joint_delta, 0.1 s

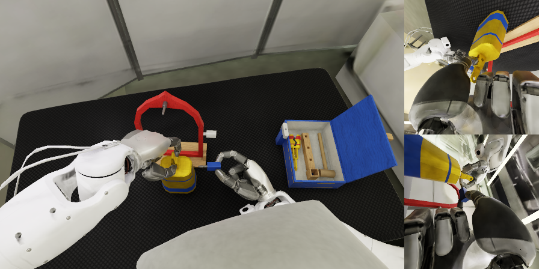R joints 14 -43 36 99 -52 -30 31, 398 -48 159, 32 91 25, -94 27 20, 14, tips -41 -85 196, -38 -105 196, -20 -77 99, -1 -80 93, 17 -86 82. L joints 84 -55 -2 112 -85 20 -18, 426 57 183, -8 -33 -94, 96 -26 1, 14, tips -43 85 194, -41 108 194, -21 76 101, -1 78 95, 16 83 83. Camera 176 45 780, 46 -11 -88, -23 -97 0

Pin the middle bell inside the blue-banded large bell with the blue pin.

R501523505492483500481486 L489504492492485487506486t500500500i500500500
